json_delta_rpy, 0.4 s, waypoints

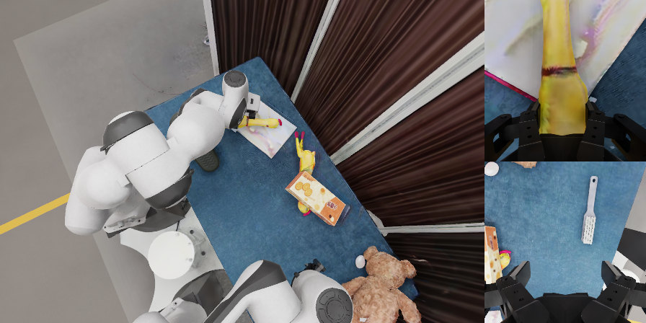R 399 -249 295, 1 0 -100, -96 -27 -1, 85. L 526 359 40, 1 0 -100, -59 -81 -1, 46. Camera 308 -60 1162, 13 21 -97, 88 -47 1

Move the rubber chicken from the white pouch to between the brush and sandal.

{"right": {"position": {"x": 0.8, "y": -0.1, "z": 0.1}, "rotation": {"roll": 0.1, "pitch": 0.1, "yaw": -0.1}}, "left": {"position": {"x": -0.5, "y": 8.1, "z": 16.6}, "rotation": {"roll": 0.1, "pitch": 0.0, "yaw": -0.1}, "grip": 0.07}}
